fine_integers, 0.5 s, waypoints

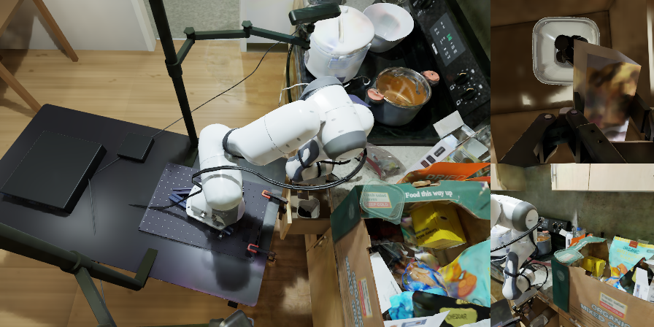R 290 253 283, 9 -17 -98, -99 -11 -7, 50. Camera 161 -354 1513, -12 47 -88, 97 24 0
28963,25263,28323,22701,-20530,2872,4971

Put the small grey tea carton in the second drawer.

28354,25226,28607,22752,-20580,2588,1248
